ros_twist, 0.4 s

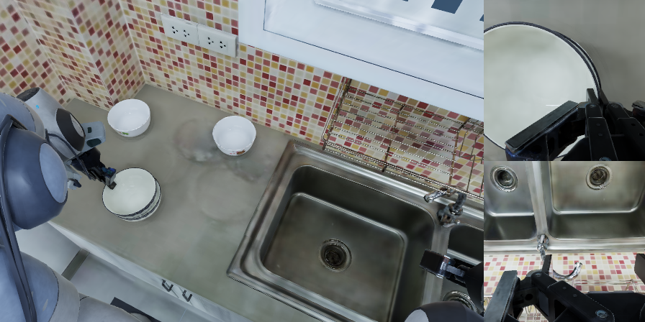R 347 -303 379, 44 0 -90, 0 100 0, 88. L 324 508 94, 0 -26 -97, 0 97 -26, 5. Camera 65 -30 962, 48 22 -85, 42 -91 0

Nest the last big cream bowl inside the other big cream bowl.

right_twist: {linear: {x: 0.000, y: 0.000, z: 0.000}, angular: {x: 0.00, y: 0.00, z: 0.00}}
right_gripper: {position: 0.088}
left_twist: {linear: {x: 0.000, y: 0.000, z: 0.000}, angular: {x: 0.00, y: 0.00, z: 0.00}}
left_gripper: {position: 0.000}
